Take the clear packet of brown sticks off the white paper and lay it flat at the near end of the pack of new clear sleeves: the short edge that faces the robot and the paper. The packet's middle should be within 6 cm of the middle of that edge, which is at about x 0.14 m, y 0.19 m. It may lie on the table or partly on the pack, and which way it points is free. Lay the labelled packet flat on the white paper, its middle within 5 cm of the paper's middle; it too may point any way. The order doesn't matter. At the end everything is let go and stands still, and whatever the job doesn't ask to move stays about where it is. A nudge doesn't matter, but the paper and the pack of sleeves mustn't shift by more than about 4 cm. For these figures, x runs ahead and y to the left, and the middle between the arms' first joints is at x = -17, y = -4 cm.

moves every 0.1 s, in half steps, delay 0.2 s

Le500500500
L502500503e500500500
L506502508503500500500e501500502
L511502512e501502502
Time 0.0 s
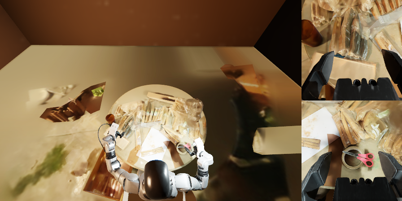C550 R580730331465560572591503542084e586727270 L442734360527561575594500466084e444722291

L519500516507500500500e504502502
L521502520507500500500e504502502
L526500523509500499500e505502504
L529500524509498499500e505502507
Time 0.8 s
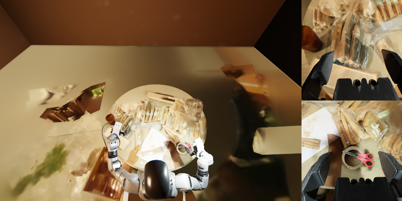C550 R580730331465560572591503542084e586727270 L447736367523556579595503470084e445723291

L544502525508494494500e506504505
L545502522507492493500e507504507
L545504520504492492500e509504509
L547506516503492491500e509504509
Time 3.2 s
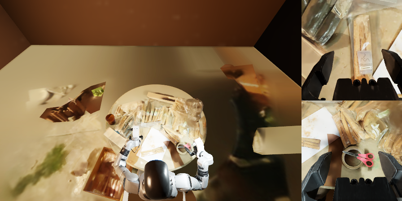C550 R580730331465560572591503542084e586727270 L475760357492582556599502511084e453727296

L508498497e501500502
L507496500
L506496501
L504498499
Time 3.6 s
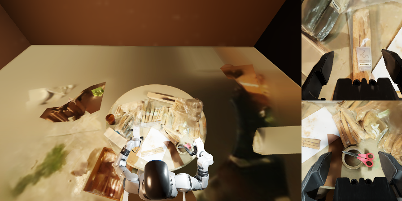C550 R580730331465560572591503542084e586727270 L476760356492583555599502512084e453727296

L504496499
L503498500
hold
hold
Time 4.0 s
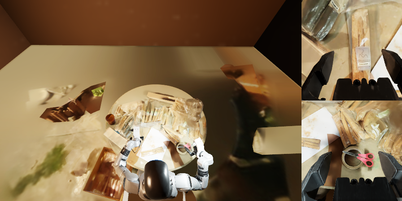C550 R580730331465560572591503542084e586727270 L476760356493583555599501511084e453727296

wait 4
L504514502498500501491
L509528503498500501491
L509540503500500503488
L508544504500500503492
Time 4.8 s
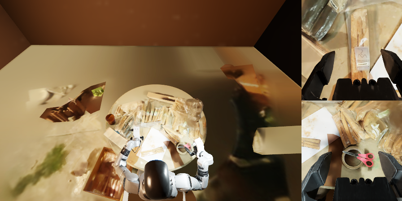C550 R580730331465560572591503542084e586727270 L477762356494583555599500512076e454728296

L505540504502500503493e520522493
L502536503e517522493
L497526502
L493520505
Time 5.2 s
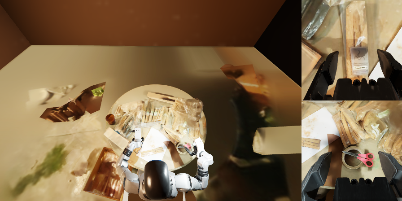C550 R580730331465560572591503542084e586727270 L479770356494584555599500512067e456731296

L498516501
L500512500
L502508499500502503489
L502504499498502501489
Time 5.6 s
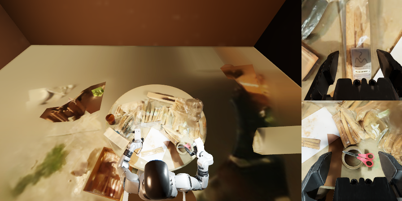C550 R580730331465560572591503542084e586727270 L478772357493583555599500513067e457732295

L502504499498502501493
hold
hold
hold
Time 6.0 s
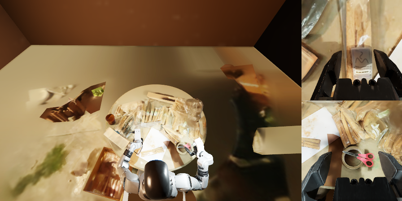C550 R580730331465560572591503542084e586727270 L478773356493584555599500513056e457732295

L503498500501502502467
L501498502501502502467
L500500500501500502479
L500498500500500500485
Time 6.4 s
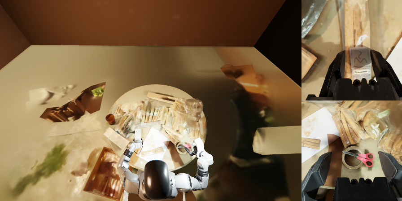C550 R580730331465560572591503542084e586727270 L478773356493583555599501512038e457732295

L500498500500500500485
L500500500500500500485
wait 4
L501492502
L501484502
L503468500500502500490
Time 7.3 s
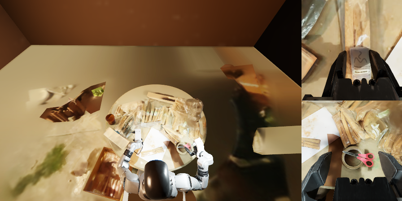C550 R580730331465560572591503542084e586727270 L478772357492583555599502511038e457732295

L505456497499504498490
L517454496499518498490
L528460495499528498490
L539476493499540498490
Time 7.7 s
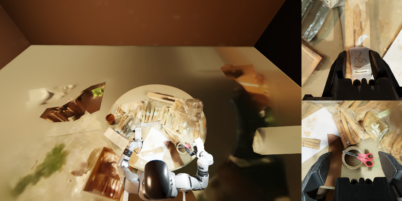C550 R580730331465560572591503542084e586727270 L480765357495583556600502506038e456730297

L546488490498548497490
L551500486497554500490e502488510
L551504489500556503490e505486514
L549506490500558503490
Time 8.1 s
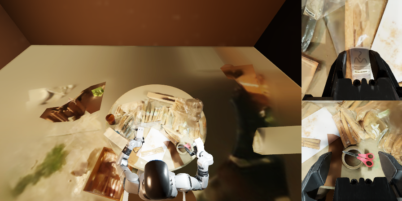C550 R580730331465560572591503542084e586727270 L488762355513583554597500477038e456726299

L546506490500558503490
L546508490498556504490
L548510488498556504490
L544510489498554504490
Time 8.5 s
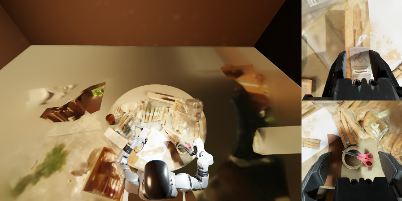C550 R580730331465560572591503542084e586727270 L496762354529583548586500448038e456722302

L542510490500552503490
L539508493500548503490
L535508495501544502490
L534510496500540500490
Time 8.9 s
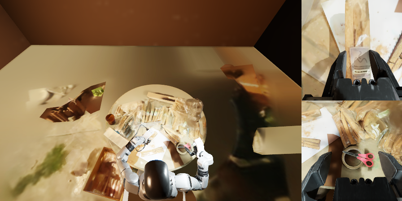C550 R580730331465560572591503542084e586727270 L506762352543584534561500421038e458717306

L530510498500538500490
L527512501500534500490
L521514502501530502490
L517522503501524502490
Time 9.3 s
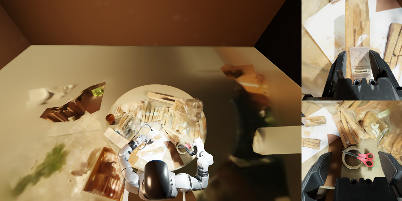C550 R580730331465560572591503542084e586727270 L511764351550584523543499410038e461715308

L512528504503518500490
L505530507503510500490
L501532504
L496524505
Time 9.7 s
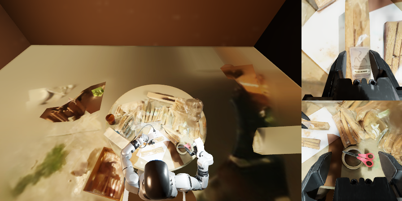C550 R580730331465560572591503542084e586727270 L515768350552583517531500405038e465716309

L496518505
L496508505
L498506504
L498502504
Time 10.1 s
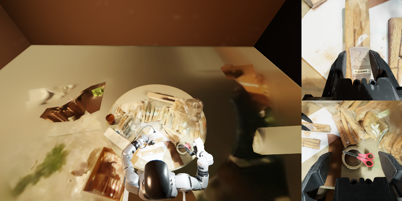C550 R580730331465560572591503542084e586727270 L515772350552583517531500405038e466718309

L496502505
L498502504
hold
hold
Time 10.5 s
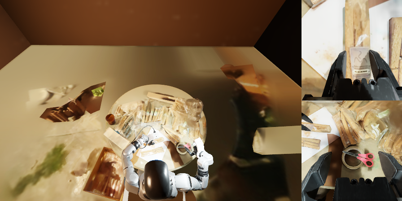C550 R580730331465560572591503542084e586727270 L514772351552584517531500405038e466718309

hold
hold
hold
L500500500500500500523
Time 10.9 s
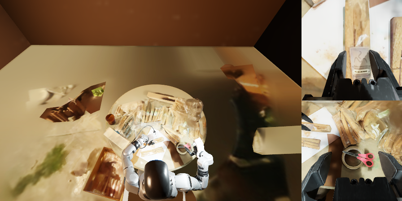C550 R580730331465560572591503542084e586727270 L514772351552584517531500405038e466718309

L500500500500500500523
L500500500500500500516
hold
hold
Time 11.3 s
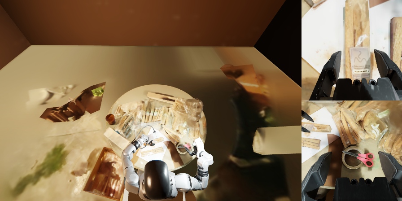C550 R580730331465560572591503542084e586727270 L514772351552584517531500405059e466718309

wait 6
L500490500
L500482500
L500460497
L500444497
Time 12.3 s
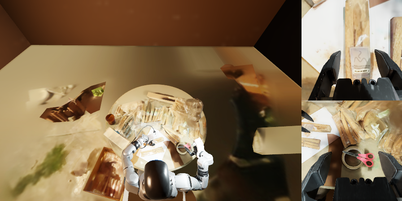C550 R580730331465560572591503542084e586727270 L514771351552584517531501405059e466717309

L499442467497502502500
L495450437495506506500
L491474406494508512505
L495492391493512515505
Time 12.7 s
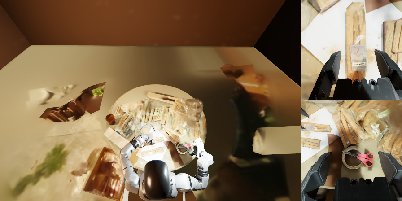C550 R580730331465560572591503542084e586727270 L512762345549586516530501405060e461713309

L492502405494510512505
L495502426495508511500
L496500459496504505500
L500500478
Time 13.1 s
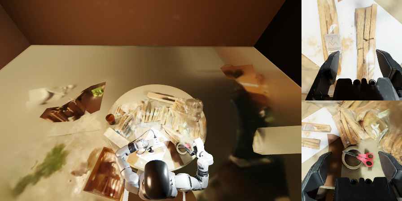C550 R580730331465560572591503542084e586727270 L511762331543589511524501403066e456713306

L498500494
hold
hold
hold
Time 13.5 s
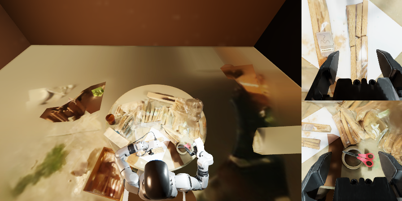C550 R580730331465560572591503542084e586727270 L511762330543590511524500403066e456713306

hold
hold
hold
hold
L502514499
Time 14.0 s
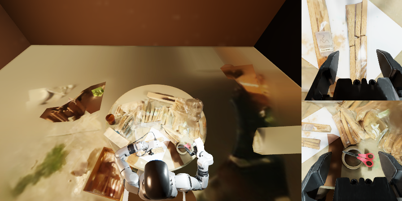C550 R580730331465560572591503542084e586727270 L511762329543590510524499403066e455714306

L500528497500498500500
L502540499
L500544503504498502500
L500540503
L500534503
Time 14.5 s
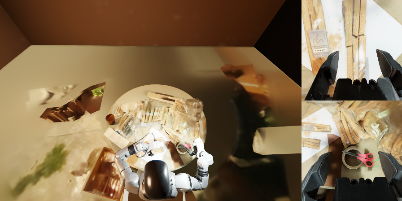C550 R580730331465560572591503542084e586727270 L511767328543590509525498403066e456716305

L501528504
L501524504
L500518503
L500514500
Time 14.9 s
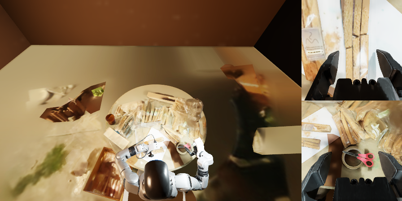C550 R580730331465560572591503542084e586727270 L511772329543590511526499403066e456718304

L502508499502500499490
L501506502502500499490
L501502502503502500493
hold
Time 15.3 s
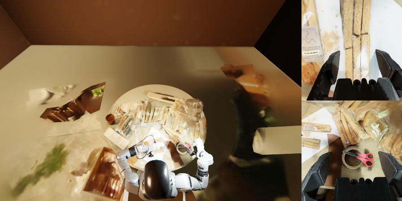C550 R580730331465560572591503542084e586727270 L511774328543590511526499404057e456719304

hold
hold
hold
L500500500500500500467
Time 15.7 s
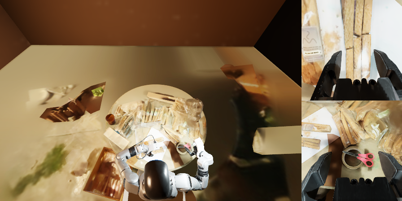C550 R580730331465560572591503542084e586727270 L511774329543590512526500403056e456719304

L500500500500500500467
L500500500500500500478
L500500500500500500478
L500500500500500500478
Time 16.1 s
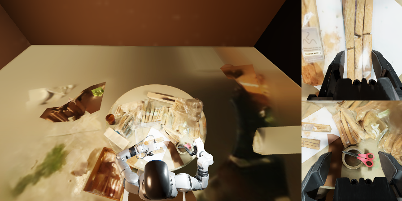C550 R580730331465560572591503542084e586727270 L511774329543590512525500403045e456719304

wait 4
L500494500
L500486500
L500468500
L502454499
L493438500
L484430501497496500490
L450444508496490498490
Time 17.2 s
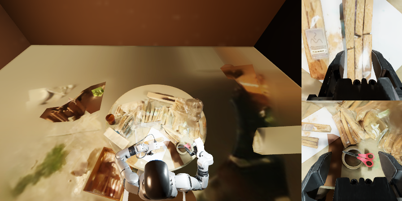C550 R580730331465560572591503542084e586727270 L510766330542590513526502403045e453715304

L422464510496484498490
L392484519498480497490
L396490522501482494490
L385496527502482496490
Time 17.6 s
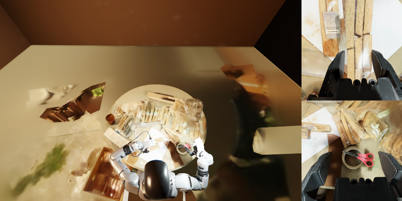C550 R580730331465560572591503542084e586727270 L494760332540590515536500407045e446709298

L380498527500482497490
L381498529502482499490
L386500528502482499490
L392500527502482499490
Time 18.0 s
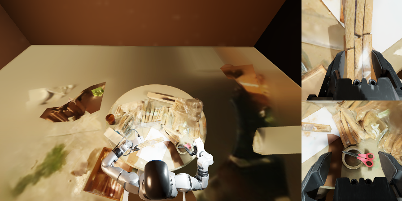C550 R580730331465560572591503542084e586727270 L473759336539590520547499412045e439705290

L395500524502482499490
L401500523500482500490
L406504519501482502490
L424520514501486502490
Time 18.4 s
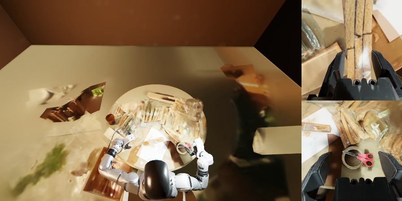C550 R580730331465560572591503542084e586727270 L459760340538589523554499416045e437704287

L441536510500488500490
L463544506500494500490
L473544504
L484538501
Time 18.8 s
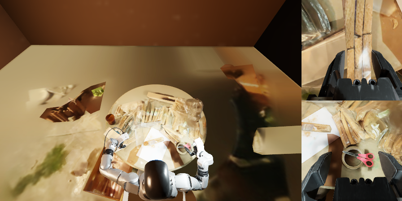C550 R580730331465560572591503542084e586727270 L449766342537589526558499419045e438708289

L488532501
L489522498
L489516498
L489508498
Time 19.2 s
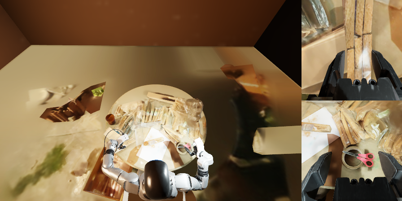C550 R580730331465560572591503542084e586727270 L449771342537589525558499419045e440711290

L492506499
L489502498
L491502497
L491502497
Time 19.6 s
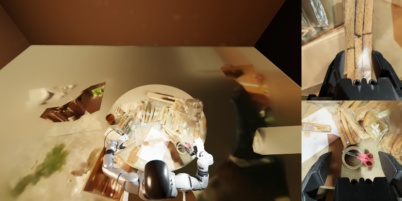C550 R580730331465560572591503542084e586727270 L449772342537589526558499419045e440712290

L493502497
L493500497
L494500499
hold
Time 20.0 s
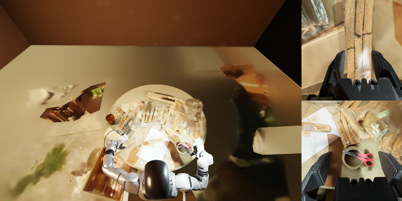C550 R580730331465560572591503542084e586727270 L448772342536589526559499419045e440712290

hold
hold
hold
L503500500500500500516
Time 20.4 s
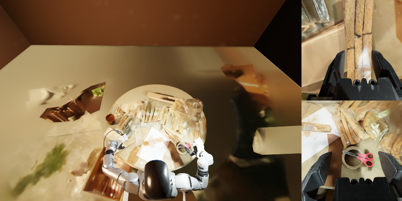C550 R580730331465560572591503542084e586727270 L447772342536590526559500419045e440712290

L503500500500500500516
L500500500500500500513
hold
hold
